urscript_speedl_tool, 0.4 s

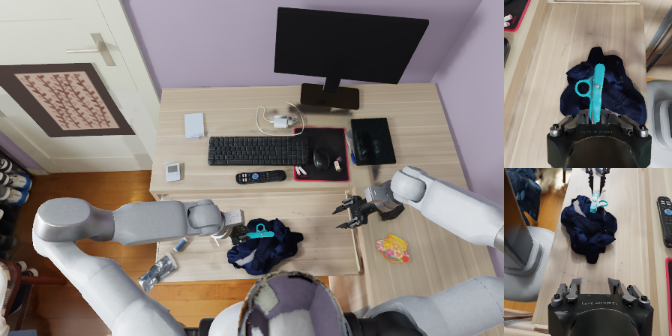R 263 1129 382, -51 86 -3, -14 -5 99, 45. L -24 1205 355, 42 90 11, 14 5 -99, 21. Camera 1314, -1 89 46, 100 1 0

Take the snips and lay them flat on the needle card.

speedl(in_tool([0.101, 0.064, 0.038, 0.19, -0.10, -0.31]), a=5) # right
rq_move(146) # right
speedl(in_tool([0.137, -0.013, 0.044, 0.17, 0.12, -0.46]), a=5) # left
rq_move(230) # left
